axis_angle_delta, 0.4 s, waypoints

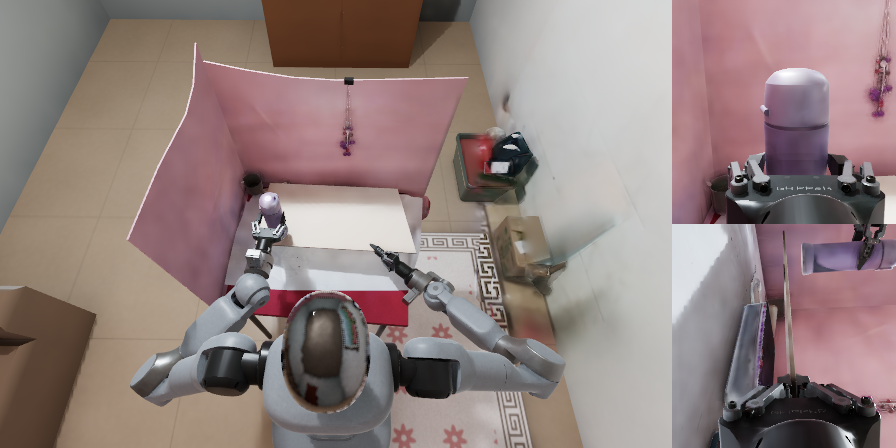R 453 -138 109, 66 75 -6, 6 4 100, 5. L 504 206 267, 99 -8 -15, -8 -100 0, 69. Camera -84 -18 1294, 47 1 -88, 2 -100 0

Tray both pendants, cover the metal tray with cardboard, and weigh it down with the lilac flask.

right position: 2.1 -0.4 -3.3; rotation: 0.90 0.22 -0.37 2.7; gripper: 0.3
left position: 0.0 0.0 0.0; rotation: 0.68 -0.71 0.17 0.1; gripper: 2.8
